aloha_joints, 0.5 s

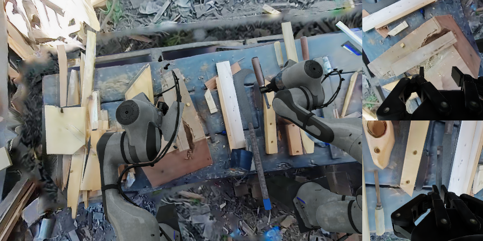R joints -8 13 18 -124 12 138 -2, 557 -262 144, 0 21 -98, -1 98 21, 12. L joints -19 -1 6 -109 -14 105 -72, 518 206 345, -10 -22 -97, -88 48 -2, 60. Camera 450 156 1424, 6 -1 -100, -26 -97 0
[-0.332, -0.016, 0.103, -1.906, -0.245, 1.836, -1.250, 0.68, -0.147, 0.232, 0.309, -2.162, 0.206, 2.406, -0.035, 0.14]

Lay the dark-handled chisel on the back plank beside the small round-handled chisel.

[-0.332, -0.016, 0.103, -1.906, -0.245, 1.836, -1.250, 0.68, -0.190, 0.501, 0.202, -1.881, 0.061, 2.363, -0.133, 0.00]
